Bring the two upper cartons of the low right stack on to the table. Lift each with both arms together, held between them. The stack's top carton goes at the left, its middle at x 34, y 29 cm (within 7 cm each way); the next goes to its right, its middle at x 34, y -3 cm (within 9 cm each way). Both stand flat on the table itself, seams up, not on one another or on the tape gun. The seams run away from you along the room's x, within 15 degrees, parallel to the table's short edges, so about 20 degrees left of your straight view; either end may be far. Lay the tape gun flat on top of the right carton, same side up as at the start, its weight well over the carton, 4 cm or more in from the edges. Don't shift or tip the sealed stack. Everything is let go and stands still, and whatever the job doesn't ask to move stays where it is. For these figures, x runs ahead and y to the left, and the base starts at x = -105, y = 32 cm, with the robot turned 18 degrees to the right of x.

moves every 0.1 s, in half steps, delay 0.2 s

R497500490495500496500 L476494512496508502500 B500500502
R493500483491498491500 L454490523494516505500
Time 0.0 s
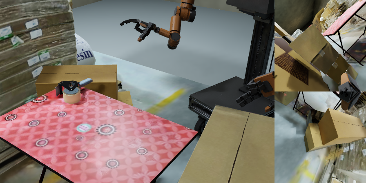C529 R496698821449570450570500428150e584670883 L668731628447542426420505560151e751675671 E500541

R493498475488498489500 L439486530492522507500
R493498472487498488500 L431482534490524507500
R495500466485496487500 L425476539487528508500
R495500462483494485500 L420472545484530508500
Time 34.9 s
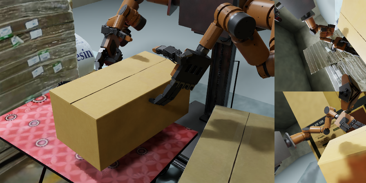C529 R487637592582487445509407534150e461648714 L523626536432484572505596526151e626621523 E500541

B505506509
B503503505
hold
hold
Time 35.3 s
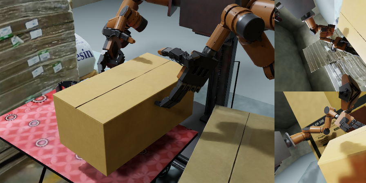C529 R490637587584487447508407535150e461648708 L527626532431484570504596526151e630621521 E500541

hold
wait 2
R504508496499494499500 L507508499499498499500
R512518492499490499500 L514518495497496494500
R519536485497488497500 L523536492493492490500
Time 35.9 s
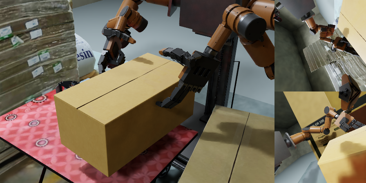C529 R491637586584487447508407535150e461648707 L528626531430484570504596526151e631621521 E500541

R525550477496486496500 L529550489489488488500
R526560475497486494500 L531560489489488488500
R526562475497486494500 L530564488490488487500
R519560482497488497500 L523562492492492488500
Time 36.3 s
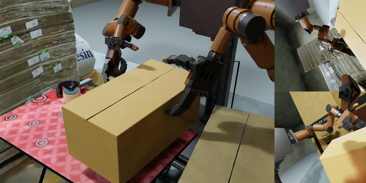C529 R495644583588484456502407538150e461650710 L533633530425492566509597522151e634623520 E500541

R513556488499492499500 L516556496493494493500
R507546493 L509546497e521510493
R503536500 L503536500e521506493
R501526501 L501526499
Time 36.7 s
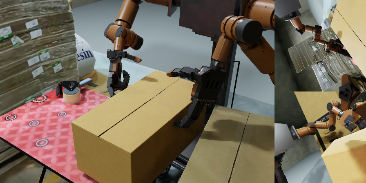C529 R499658578591481465496408540150e464653712 L538648527420502560515598516151e639628520 E500541

R501518501 L500518500
R503512500 L501514501
R503510500 L500510503
R501506501 L499504501
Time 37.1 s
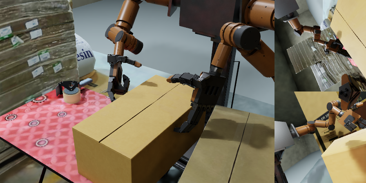C529 R500664578592481465496408540150e465655713 L538653527420503560515597516151e641630519 E500541

hold
hold
Le506492494
Le506492494
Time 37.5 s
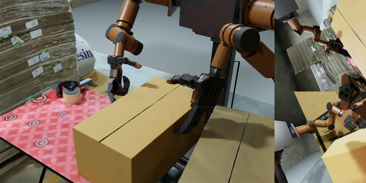C529 R500665578591481465496408540150e465655713 L538654527420503559515597516151e642631519 E500541

hold
hold
hold
R496498504 L507500496
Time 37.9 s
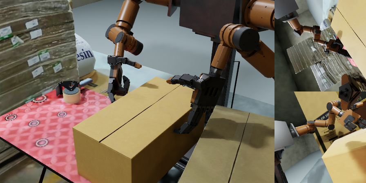C529 R500665578591481465496408540150e465655713 L538654527420503560515598516151e643630518 E500541

R488498508500502500500 L512500492
R478498515 L519500485
R474500522 L524500482
R473498521 L523496481
R476494518 L522494482
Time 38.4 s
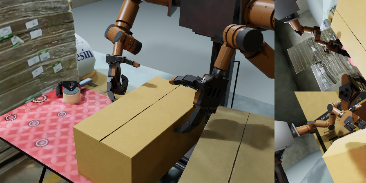C529 R497664581591481464496408540150e463656715 L541654525420503560515597516151e645629517 E500541

R486472511 L514474489
R493454504 L506454494
R497438500 L500438497e488456487
R500428500 L499428499e485448487
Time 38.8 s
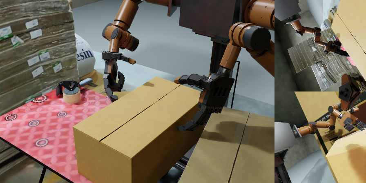C529 R493662584591481464496408539150e460656718 L545652523420503560516597516151e649628514 E500541

R497428503 L497428500501500501500
R496432504500502500500 L496430504
R484448521504510507500 L485446519503504506500
R474464533507518510500 L474462533507506510500
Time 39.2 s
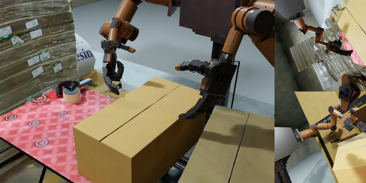C529 R492646585591481464496408539150e456650714 L545636522420502560515597517151e645618512 E500541

R465484541508522512500 L469480543511506512500e491498505
R460496548511524514500 L463492548510506513500e494508505
R462502544511522514500 L468498544508506512500
R465502539510520513500e511508497 L469498543508506512500
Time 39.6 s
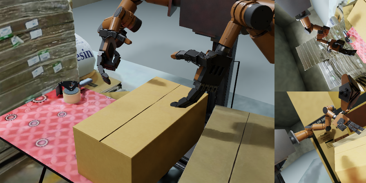C529 R485640592586491449509406533150e454648713 L539628530422492563508597522151e641616514 E500541

R475500526505514509500e516510496 L479500528507504507500
R490500512503506503500 L490502515
R494502506 L496500507
hold
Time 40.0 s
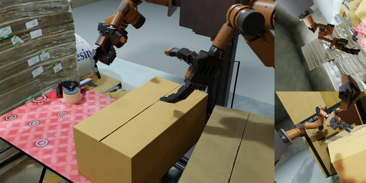C529 R479640599579501439521406526150e456649712 L534628537425484565502596527151e639620516 E500541

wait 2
B500498495
B498495489
B496491484
B494489483
B493487478
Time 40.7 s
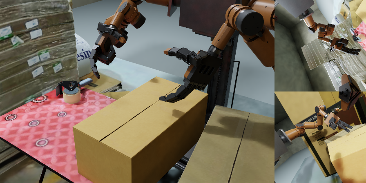C529 R478640600578502438521405524150e456649713 L533628538426483565502596527151e639620516 E500541

B491486476
B490486475
B490486475
B490486475
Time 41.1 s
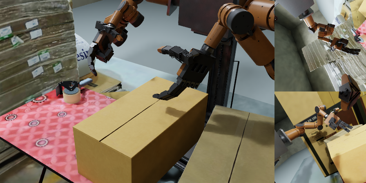C529 R474640606576502436522405524150e455649719 L527628543427483567503596527151e632620518 E500541

B490486475
B490486474
B489486475
B489486474
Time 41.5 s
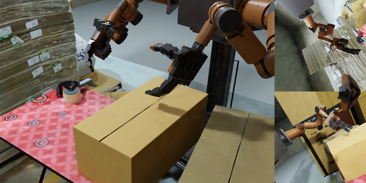C529 R469640617573502432523405523150e455649731 L519628551431483570504596527151e623620521 E500541

B489486474
B490486474
B490486474
B490486474
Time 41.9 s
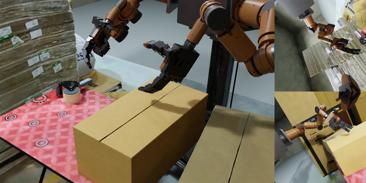C529 R465640626571502429524405522150e456649741 L513628559433483573505596527151e615620525 E500541

B490486474
B490485475
B490485475
B490485475
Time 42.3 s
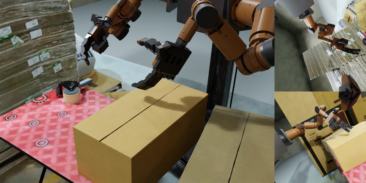C529 R462640636568502426525405521150e457649751 L506628567436483575507596527151e607620529 E500541

B489486475
B489486474
B489486474
B490486474
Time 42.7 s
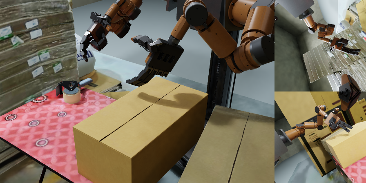C529 R458640646565502424526405520150e458649761 L500628575439483578508596526151e600620533 E500541

B490486474
B490486474
B490485474
B490485475
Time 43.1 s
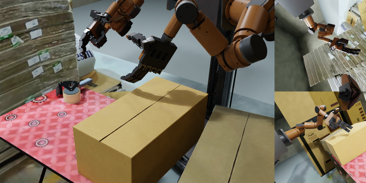C529 R456640656562502421527405519150e460649771 L495628583443483580509596526151e592620537 E500541

B490485475
B490485474
B490486474
B490486474
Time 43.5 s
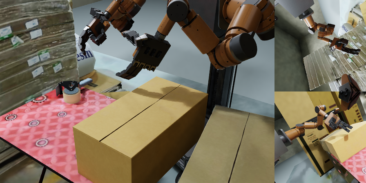C529 R453640666558502419527405518150e462649780 L489628592446483583510596526151e585620542 E500541

B490486474
B490485474
B490485475
B490485475
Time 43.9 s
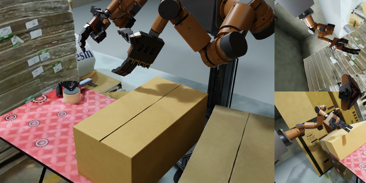C529 R451640676555502417528405517150e465649790 L484628600449483585511596525151e578620547 E500541

B490485475
B490486474
B490486474
B493485474
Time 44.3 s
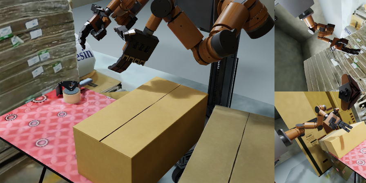C529 R450640685552502415529405516150e468649799 L480628608452483586512596525151e572620551 E500541

B497484474
B500483474
B502482474
B503482475
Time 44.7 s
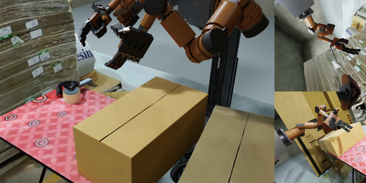C529 R448640697548502412529405514150e471649809 L475628618456483588513596524151e564620557 E500541

B504482475
B504482474
B504483475
B505483474
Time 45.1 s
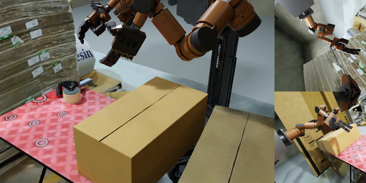C529 R444640707545502410530405513150e471649818 L468628627460483590514596524151e554620563 E500541

B505483474
B505483474
B506483474
B506483474
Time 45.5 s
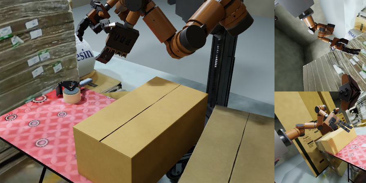C529 R440640716541502409530405512150e472649827 L461628636464483592515596523151e545620568 E500541

B506483475
B506483475
B506483475
B506483474
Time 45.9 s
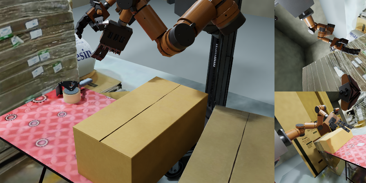C529 R437640726537502407531405511150e474649835 L454628645467483593516596523151e535620574 E500541

B506483474
B506483474
B506483474
B506483474
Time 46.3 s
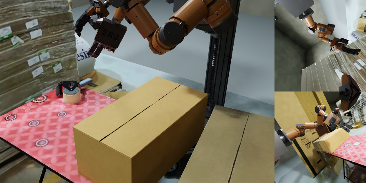C529 R434640735534502406531405510150e475649843 L449628654471483594516596522151e527620580 E500541

B506482474
B506482475
B506482475
B505482474
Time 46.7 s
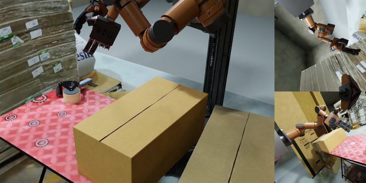C529 R431640747530502404531405508150e476649852 L442628665475483595517596521151e517620587 E500541

B505483474
B505483474
B504482474
B504482474
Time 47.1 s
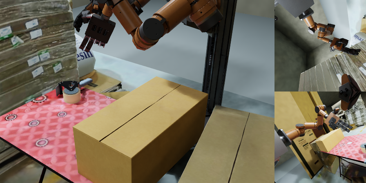C529 R429640757526502403532405507150e478649860 L436628674479483596518596521151e508620594 E500541

B504482474
B504482475
B504482475
B504482475
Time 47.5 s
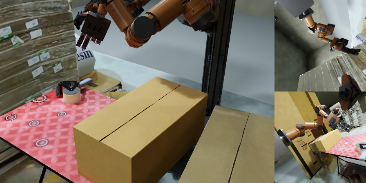C529 R427640767522502402532405506150e480649869 L431628684483483597519596520151e499620601 E500541

B504482475
B504482474
B504482474
B504482474
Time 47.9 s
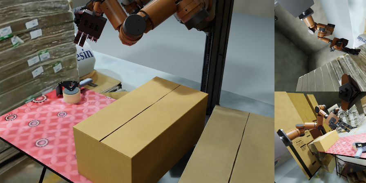C529 R425640777518502402532405504150e483649877 L426628695487483598520596519151e491620609 E500541

B505482474
B505482474
B505482474
B503485480
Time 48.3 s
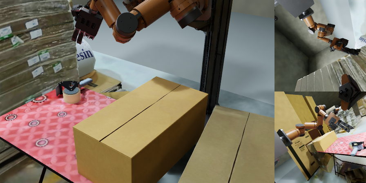C529 R424640788514502401532405503150e486649885 L422628705491483598521596518151e483620617 E500541

B502489486
B500493491
B500496494
hold
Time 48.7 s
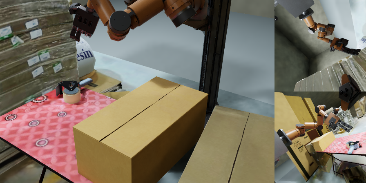C529 R424640797510502401532405502150e489649891 L418628714494483598521596517151e477620623 E500541

hold
hold
hold
hold
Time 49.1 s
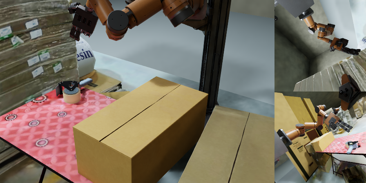C529 R424640799509502400532405501150e490649893 L418628717495483599521596517151e475620625 E500541

R500512500e500514500 L500514500e502516498
R500526500e500528500 L500528500e502530498
R500534500e494536500 L500532500e498534498
R500536500e496540500 L500536500e498538498
R500534500e498538500 L500536500e500538498
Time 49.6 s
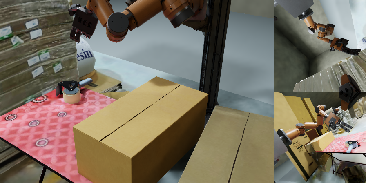C529 R424644799509502400532405501150e491652893 L418631717495483599521596517151e475623625 E500541

R500534500e494538498 L500534500e498536496
R500536500e494542500 L500536500e498538496
R500536500e496538500 L500534500e500538498
R500534500e500536502 L500534500e500538498
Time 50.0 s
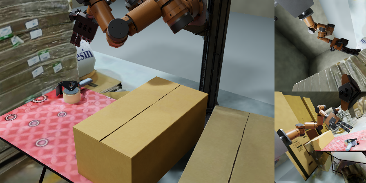C529 R424650799509502400532405501150e491658893 L418638717495483599521596517151e475630625 E500541

R500534500e494536500 L500534500e498536496
R500536500e496540500 L500536500e498540496
R500536500e500538500 L500536500e500538498
R500534500e494538498 L500534500e498536496
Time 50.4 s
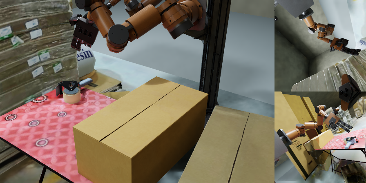C529 R424658799509502400533405502150e491666893 L418646717495483599521596517151e475637625 E500541

R500534500e494540500 L500536500e498540496
R500534500e496538500 L500534500e500538498
R500534500e492538498 L500532500e498536496
R500536500e494542500 L500536500e498540496
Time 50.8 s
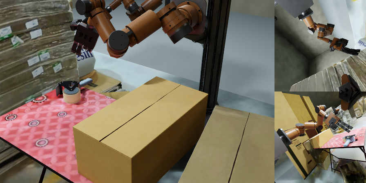C529 R424665799509502400533405501150e491673893 L418653717495483599521596517151e475645625 E500541

R500536500e496540500 L500536500e500540496
R500536500e498538500 L500536500e500538496
R500534500e494538500 L500534500e498536496
R500536500e494540500 L500536500e498540498
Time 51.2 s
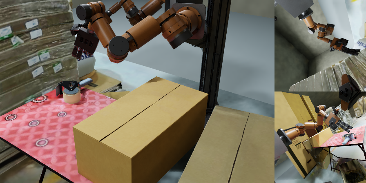C529 R424672799509502400533405501150e491680893 L418660717495483599521596517151e475652625 E500541

R500534500e498538500 L500536500e500538498
R500534500e492538498 L500534500e498536496
R500536500e492542500 L500536500e498540496
R500536500e496540500 L500534500e500538496
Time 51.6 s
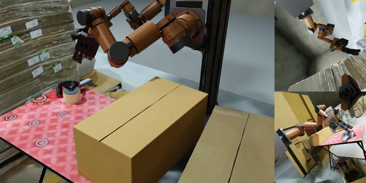C529 R424678799509502400532405501150e491686893 L418666717495483599521596517151e475658626 E500541

R500536500e500538500 L500534500e500538498
R500534500e494536500 L500534500e498536496
R500534500e494540500 L500536500e500540496
R500522500e498526500 L500524498e500526498
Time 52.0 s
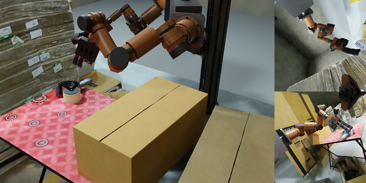C529 R424685799509502400532405501150e491693893 L418673717495483599521596517151e475664626 E500541

R500510500e494514500 L500510500e498512496
R500506500e490512498 L500504500e496508496
R500508500e498512500 L500506500e500512498
R500506500e500508500 L500506500e500508498
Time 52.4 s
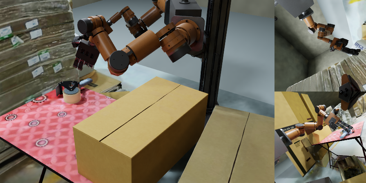C529 R424690799509502400532405501150e491698893 L418677717495483599521596517151e475669625 E500541

R500506500e498508500 L500506500e500508496
R500506500e496508500 L500506500e500508496
R500506500e496508500 L500506500e500508496
R500506500e494510500 L500506500e498510498
